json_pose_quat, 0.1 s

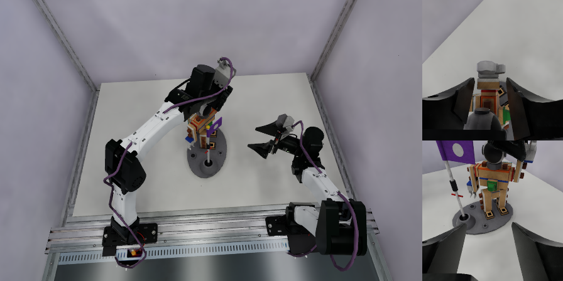R 277 -174 204, 49 87 0, 87 -49 0, 76. L 434 -54 258, 66 -55 -50, -70 -69 -16, 52. Camera -179 4 974, 50 -2 -86, -6 -100 -1
{"right": {"position": [0.277, -0.174, 0.204], "rotation": [0.359, -0.611, -0.356, -0.609], "gripper": 0.076}, "left": {"position": [0.434, -0.054, 0.258], "rotation": [0.125, 0.783, -0.371, 0.483], "gripper": 0.052}}

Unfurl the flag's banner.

{"right": {"position": [0.278, -0.174, 0.204], "rotation": [0.358, -0.610, -0.357, -0.610]}, "left": {"position": [0.434, -0.051, 0.252], "rotation": [0.124, 0.783, -0.372, 0.483], "gripper": 0.044}}
